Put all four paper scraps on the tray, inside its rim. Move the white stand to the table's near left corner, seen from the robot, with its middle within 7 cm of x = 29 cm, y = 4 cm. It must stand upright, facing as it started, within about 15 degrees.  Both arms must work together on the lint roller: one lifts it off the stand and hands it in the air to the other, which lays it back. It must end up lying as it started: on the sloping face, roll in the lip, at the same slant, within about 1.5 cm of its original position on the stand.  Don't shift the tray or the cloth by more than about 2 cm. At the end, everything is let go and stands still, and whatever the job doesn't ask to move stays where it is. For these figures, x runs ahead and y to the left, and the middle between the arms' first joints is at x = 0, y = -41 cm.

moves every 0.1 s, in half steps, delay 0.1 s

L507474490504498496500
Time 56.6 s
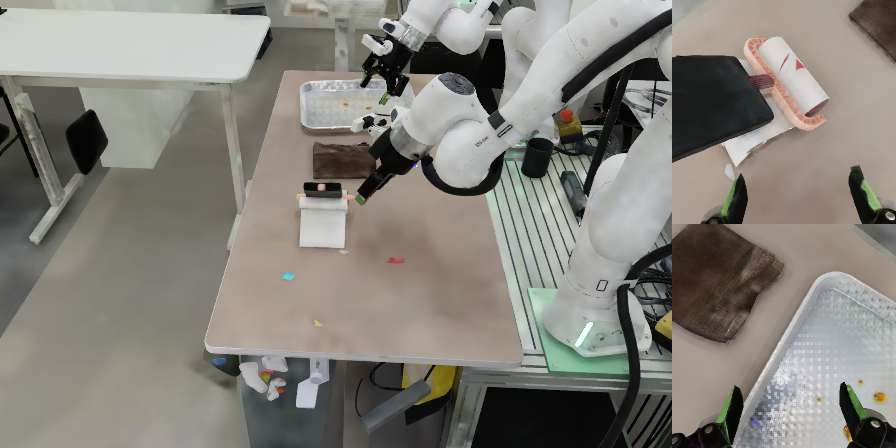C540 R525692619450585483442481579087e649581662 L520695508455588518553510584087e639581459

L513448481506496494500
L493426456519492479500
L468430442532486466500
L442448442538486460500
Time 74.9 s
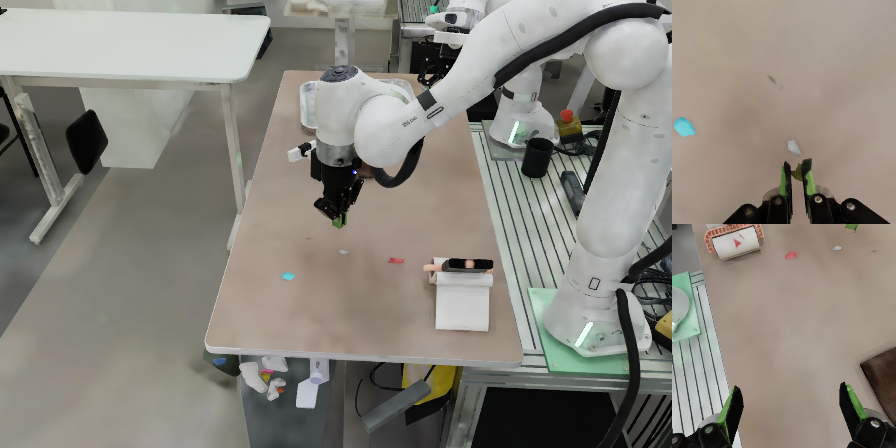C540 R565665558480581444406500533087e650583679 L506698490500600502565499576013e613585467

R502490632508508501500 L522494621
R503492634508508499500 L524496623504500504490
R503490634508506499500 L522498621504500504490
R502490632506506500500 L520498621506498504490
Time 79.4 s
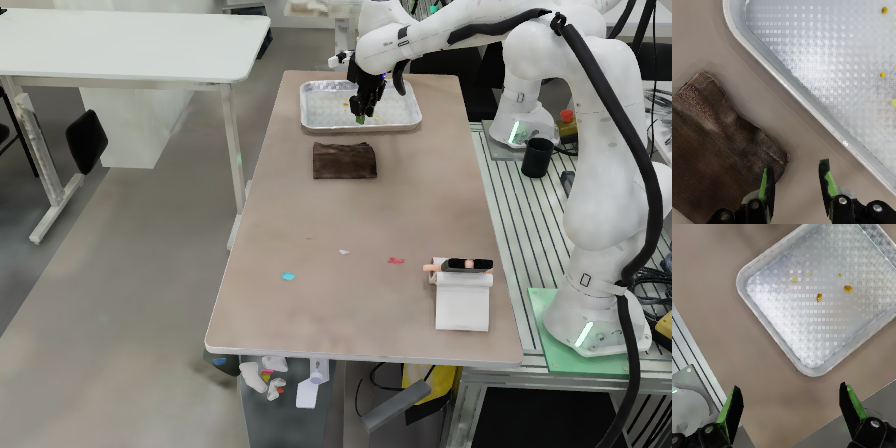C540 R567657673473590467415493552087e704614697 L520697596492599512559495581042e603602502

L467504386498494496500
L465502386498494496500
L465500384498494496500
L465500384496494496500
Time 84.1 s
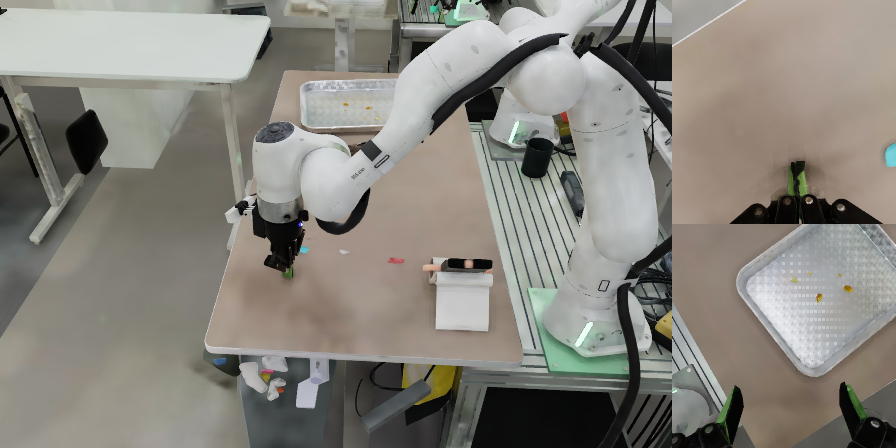C540 R567657673473590467415493552087e704614697 L478716465500600500543500590001e586600471

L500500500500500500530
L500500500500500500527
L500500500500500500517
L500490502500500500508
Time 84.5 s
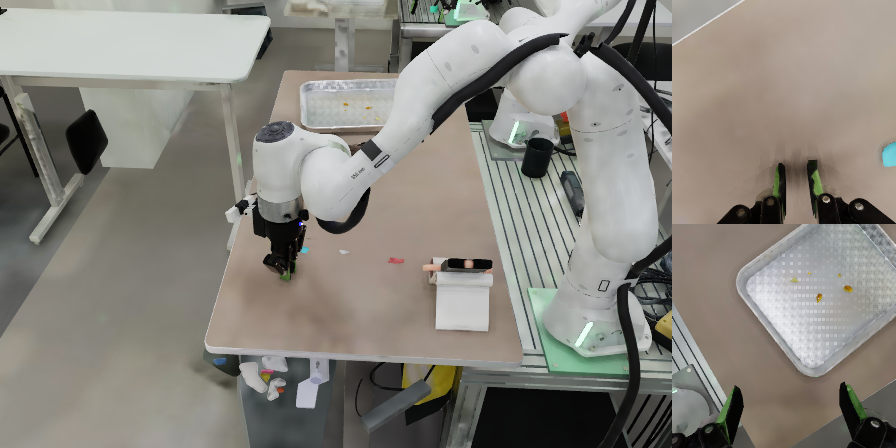C540 R567657673473590467415493552087e704614697 L478716465500600500543500590027e586600471

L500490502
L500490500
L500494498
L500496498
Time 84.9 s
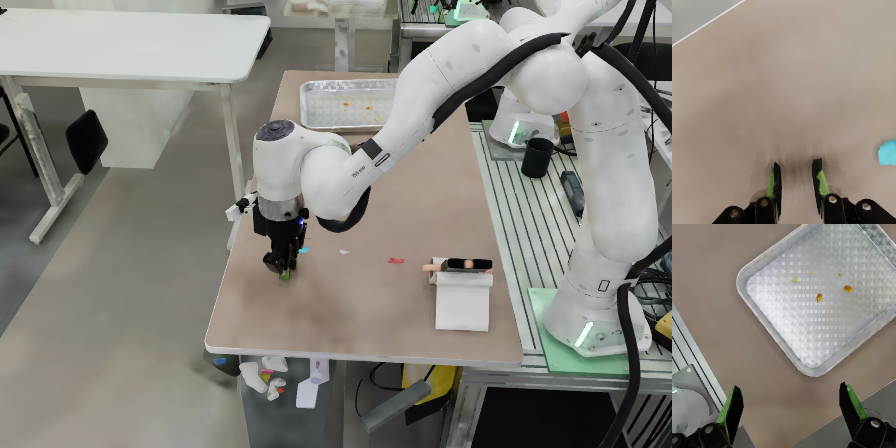C540 R567657673473590467415493552087e704614697 L478715466500600501543499590031e586600471

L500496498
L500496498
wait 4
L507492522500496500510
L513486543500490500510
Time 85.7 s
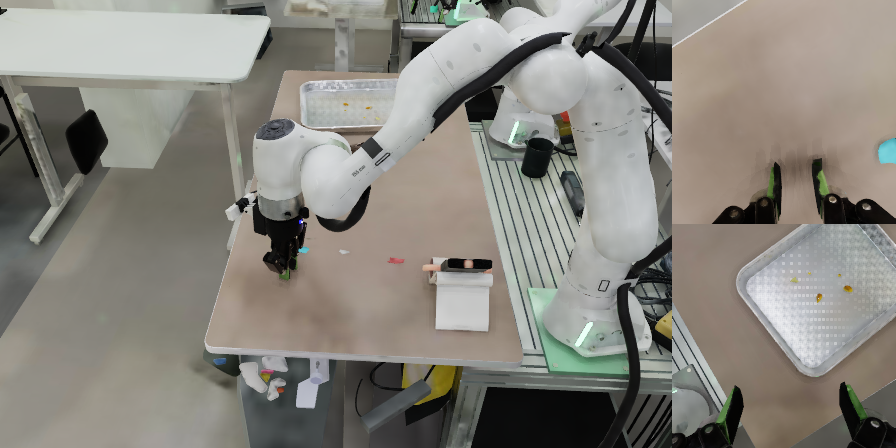C540 R567657673473590467415493552087e704614697 L478714466500600500543500590032e587599471

L525476575498484500508
L530472588498482500500
L527476576498484500500
L522482555500488500500
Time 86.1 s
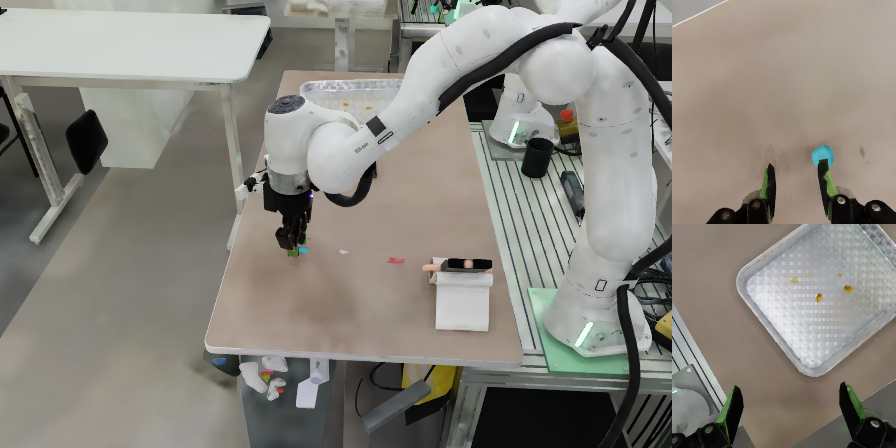C540 R567657673473590467415493552087e704614697 L483709482500600500532500595041e591596474

L509494517500494500500
L502498504
hold
hold
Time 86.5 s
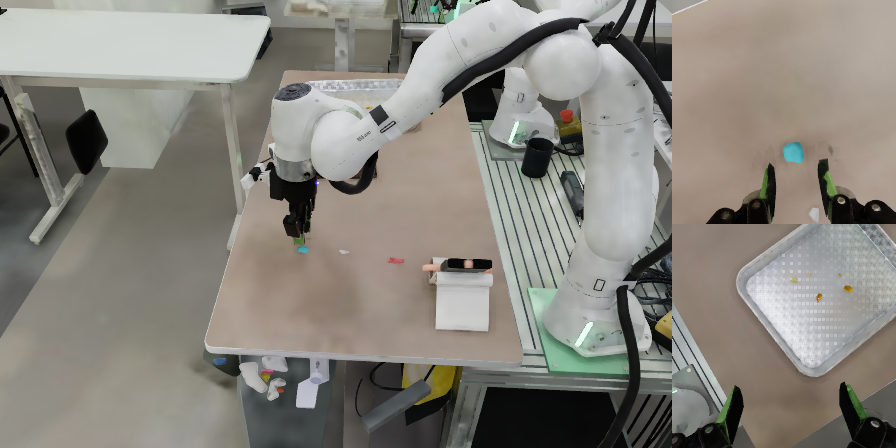C540 R567657673473590467415493552087e704614697 L485708486500600499528501596041e593595475

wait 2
L500520500
L500536500
L498540500
L498530502
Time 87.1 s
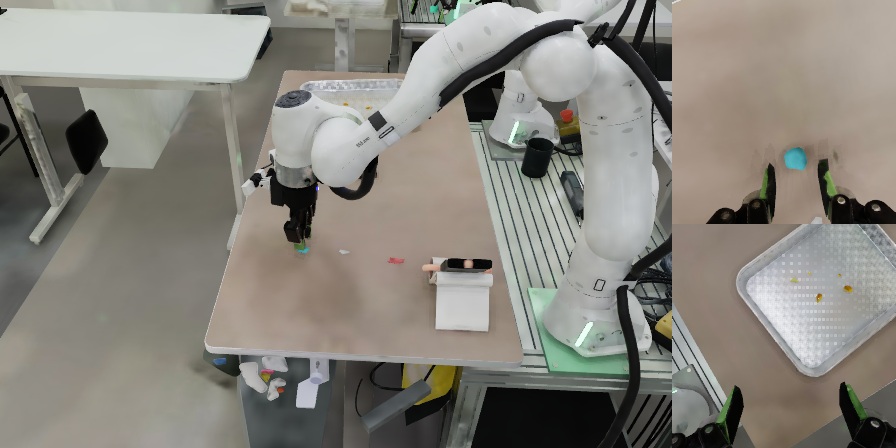C540 R567657673473590467415493552087e704614697 L485712486501600499528501596041e592596476

L498514502
L500510502
L498508502
L498506500
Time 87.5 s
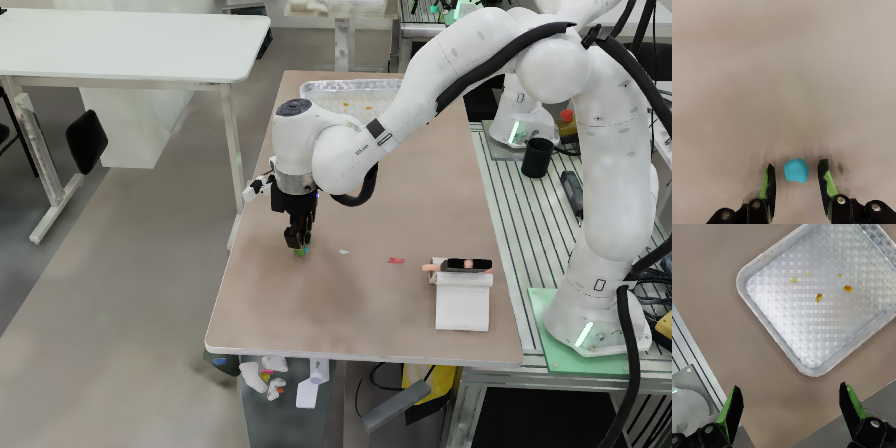C540 R567657673473590467415493552087e704614697 L485716486500600499528501596041e591597476

L498504500
L500502502
L500502504502500500460
L500502502502500500460
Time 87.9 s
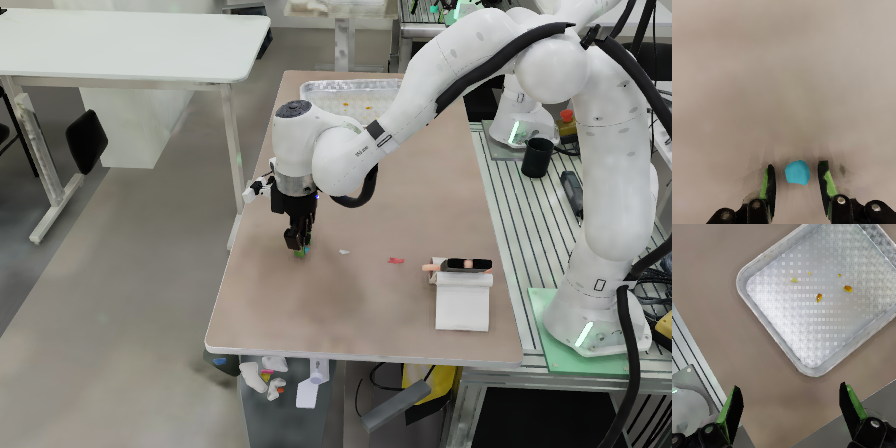C540 R567657673473590467415493552087e704614697 L485716486500600499528501596040e590597476

L500504502502500500462
L502506502500500500473
L502506504500500500480
L502506502500500500480
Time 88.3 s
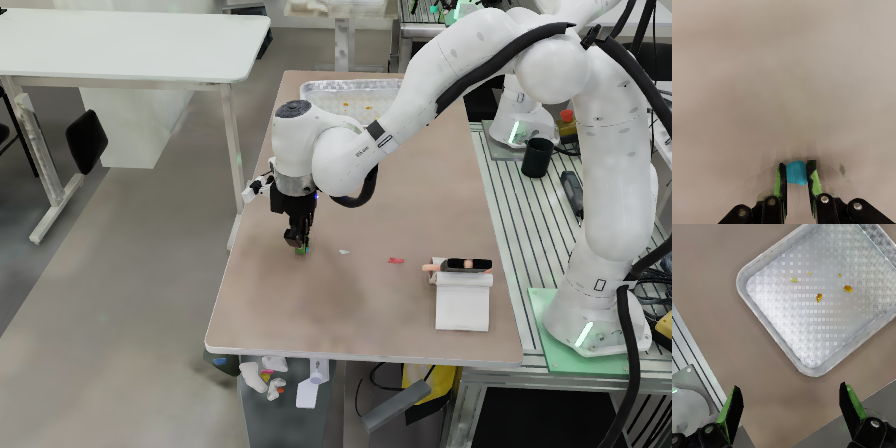C540 R567657673473590467415493552087e704614697 L484716486500600500528500596021e591597476

L502506502500500500480
L502506502
L502506502
L502506502
L502478504
L504450506
L513432547
L521436583
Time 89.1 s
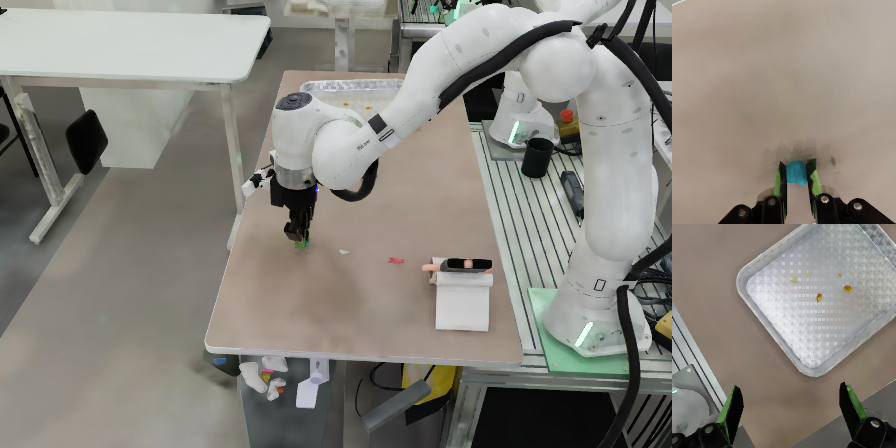C540 R567657673473590467415493552087e704614697 L485710488500600501529500596021e593596476

L527462616
L525474613
L525476609
L525476613502498502490
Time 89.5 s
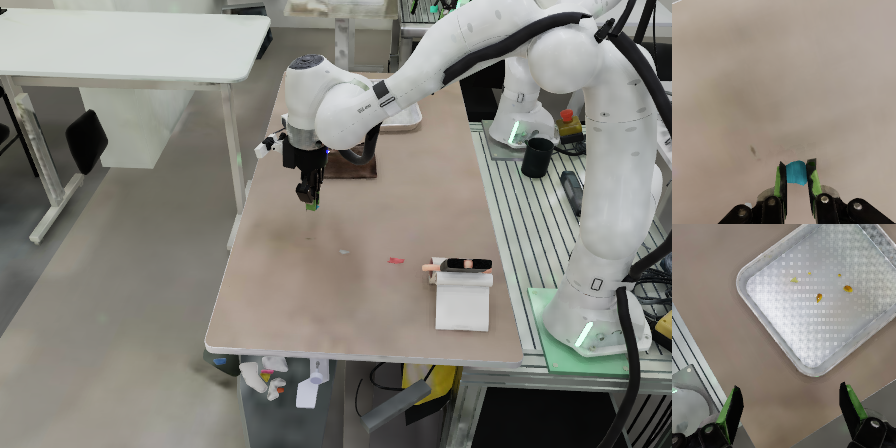C540 R567657673473590467415493552087e704614697 L490702511500600500529500596021e597594479

L525480617
L523486613504500504490
L523490615506500506490
L523492617508498505490
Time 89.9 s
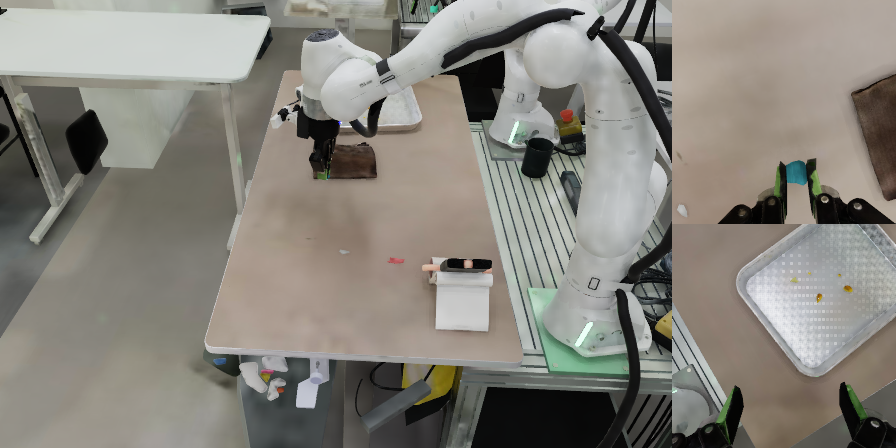C540 R567657673473590467415493552087e704614697 L496699536498600503529497596021e599595485

L524494619508498505490
L522496619508500505490
L524498619508500507490
L524498619508498507490
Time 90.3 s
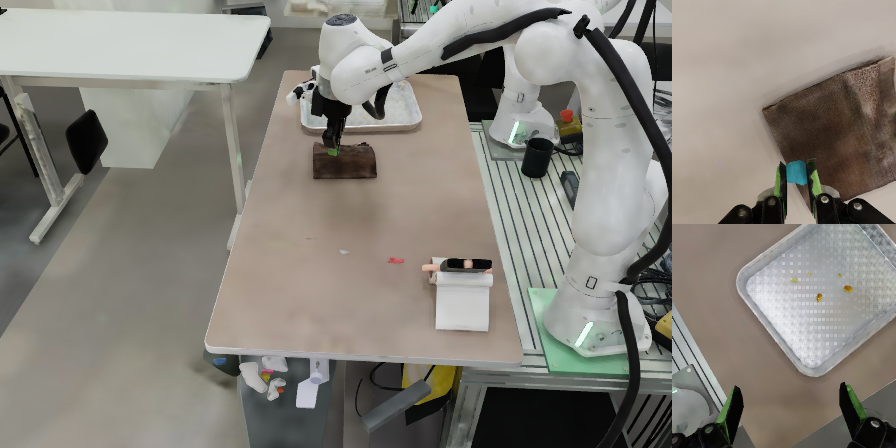C540 R567657673473590467415493552087e704614697 L502698562494599510529492595021e600597491

L522496619508498507490
L522498619508500507490
L519498617510500507490
L522498619510498507490
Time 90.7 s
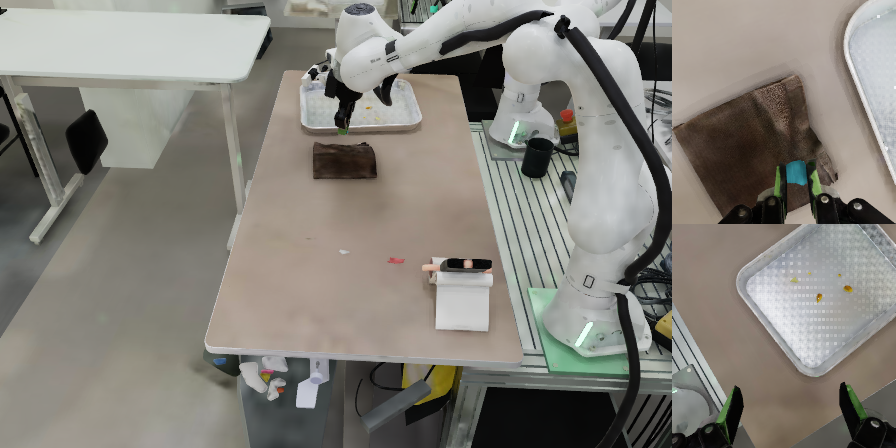C540 R567657673473590467415493552087e704614697 L508698587489598517530487595021e599601499

L522496619508498507490
L522496621508500507490
L519500617508500507490
L517506613508498507490
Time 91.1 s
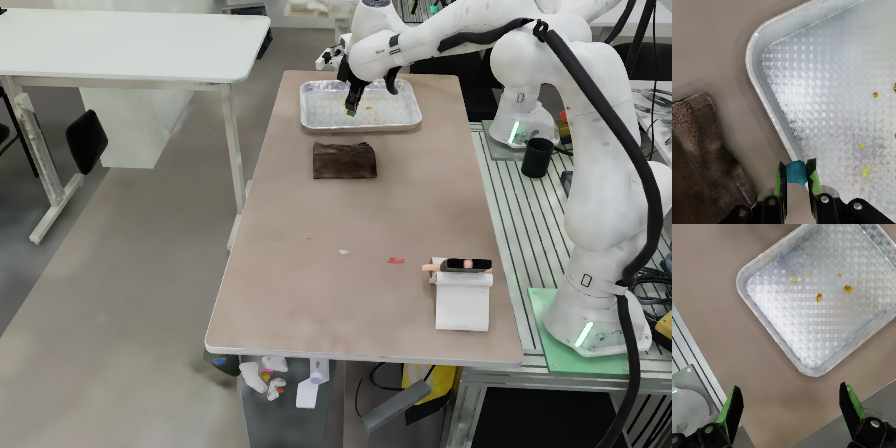C540 R567657673473590467415493552087e704614697 L513698613484596524530481593021e599609508

L514530589504498506490
L510550569502500504490
L500558538
L498550526
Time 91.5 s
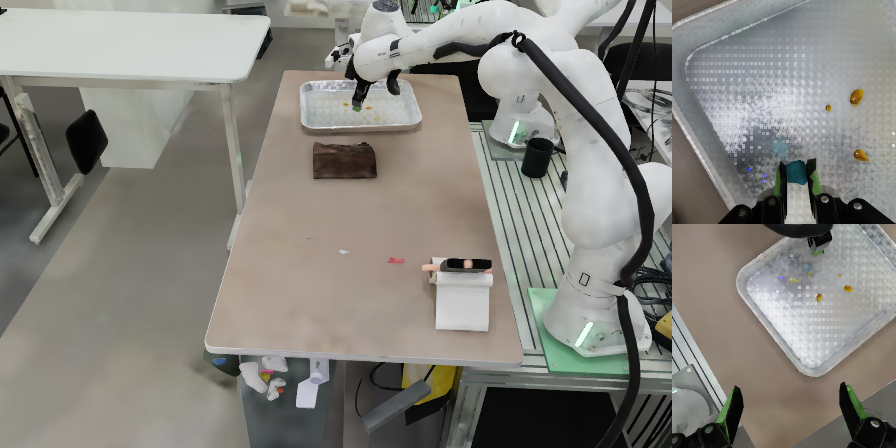C540 R567657673473590467415493552087e704614697 L517706630482594527531479593021e598619518

L501522512500500502514
L498502506500500502514
L498490498500500500514
L498494498500500500507
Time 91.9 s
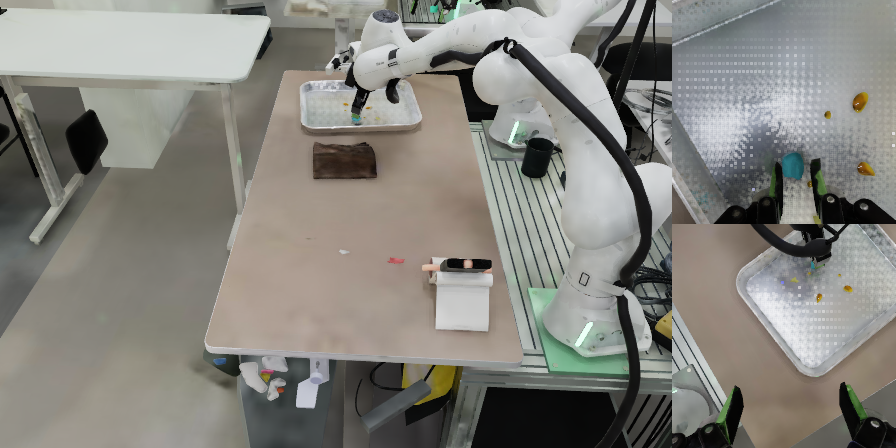C540 R567657673473590467415493552087e704614697 L517711632481594528531479593032e597624520

hold
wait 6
L499472490
L499446482
L499430446496498498500
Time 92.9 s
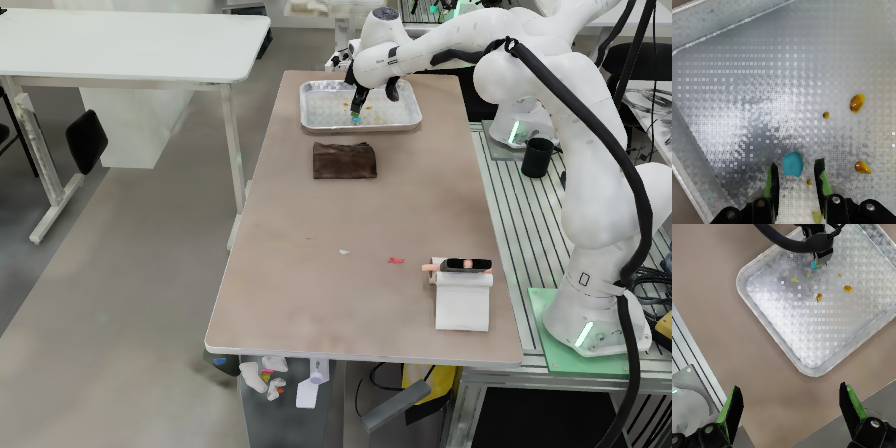C540 R567657673473590467415493552087e704614697 L517708632481594529531478593035e597621518

L497438418494498496500
L495472388492500495500
L496494378492500493500
L498508374491500491500
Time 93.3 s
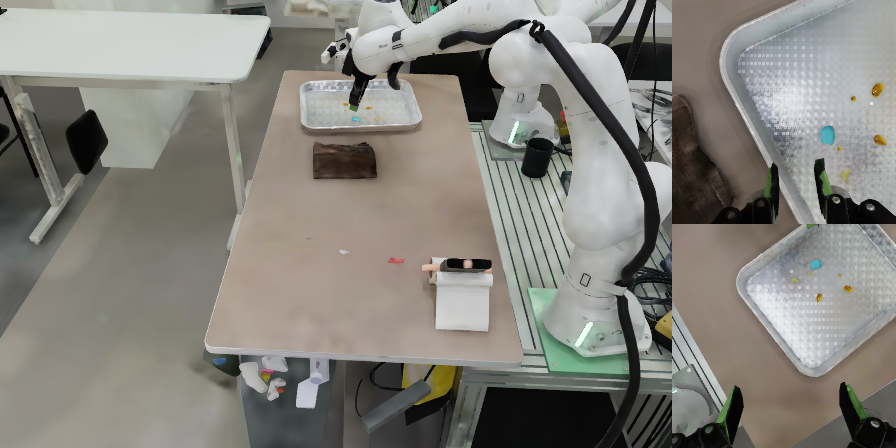C540 R567657673473590467415493552087e704614697 L515697613483596523529482594035e600608509

L496502380492500493500
L498498378492498493500
L498500378490498493500
L498500376492500493500
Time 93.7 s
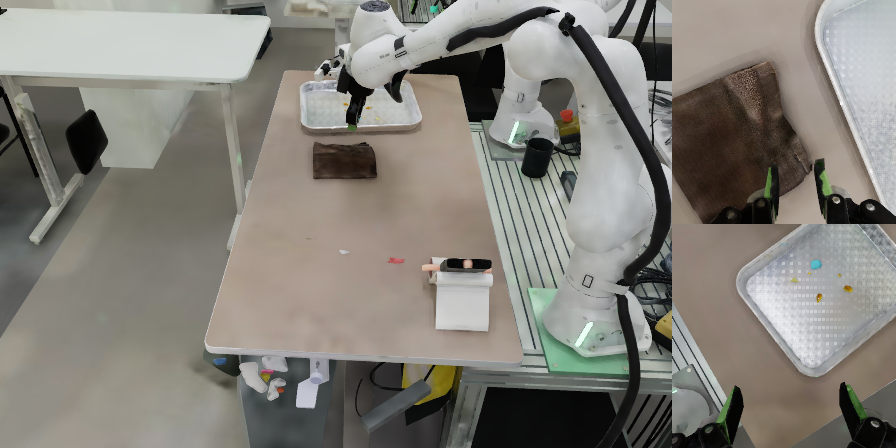C540 R567657673473590467415493552087e704614697 L514698587488598516528487595035e603598497

L496500378492500493500
L496500378492500493500
L496502380492500493500
L496504378492500493500
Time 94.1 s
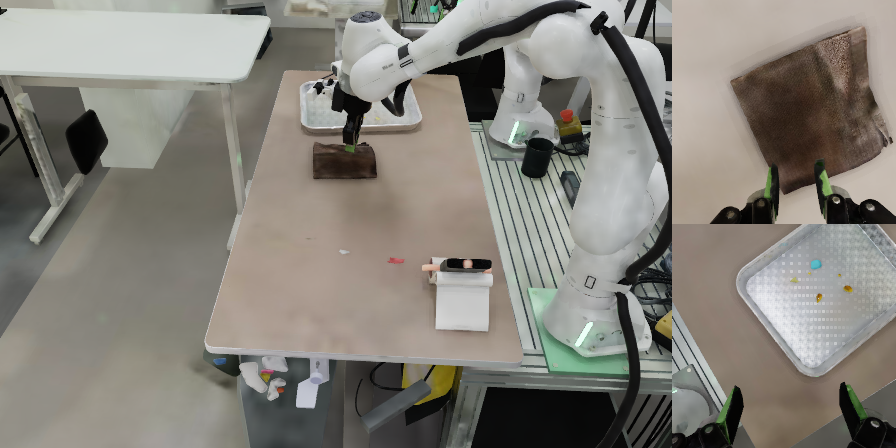C540 R567657673473590467415493552087e704614697 L512698561493599510527493596035e606592487

L496506376492500495500
L494506378492500495500
L496508380494498496500
L494512380496498496500
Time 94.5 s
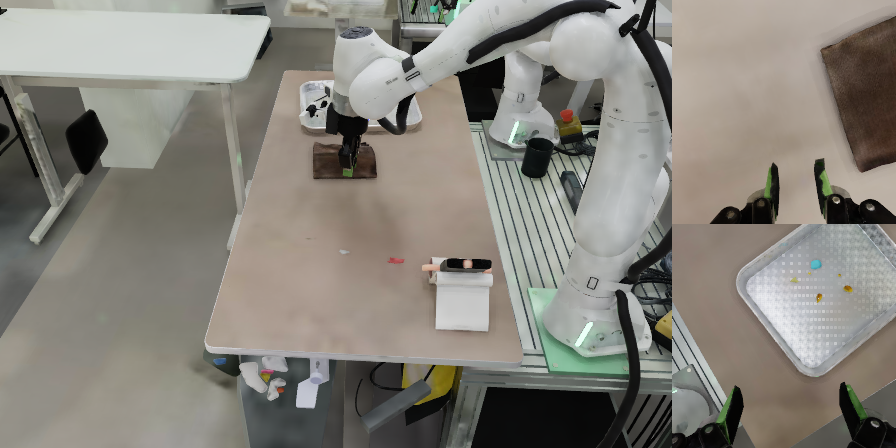C540 R567657673473590467415493552087e704614697 L511699535497600504526497597035e609588479

L496514380496500496500
L494518380
L493520382496500498500
L493522382
